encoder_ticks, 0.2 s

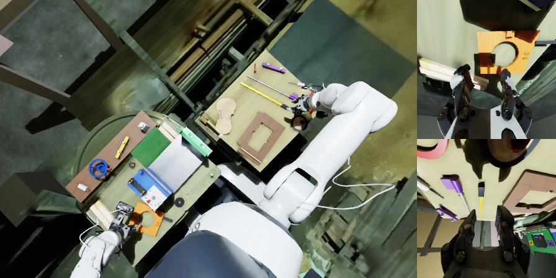R joints 79 -19 -162 -81 166 23 27, 104 -646 94, 28 9 -95, -33 94 -1, 42. L joints -22 -28 57 -110 24 -16 -32, 303 303 116, 3 -17 -98, -93 -36 4, 63. Camera 231 -151 1132, 7 -8 -99, -73 -68 0
2942,1835,209,1124,3940,2310,2351,42,1799,1729,2702,797,2325,1868,1680,63

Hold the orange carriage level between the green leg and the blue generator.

2920,1845,214,1142,3970,2320,2350,43,1799,1729,2702,797,2325,1868,1680,62
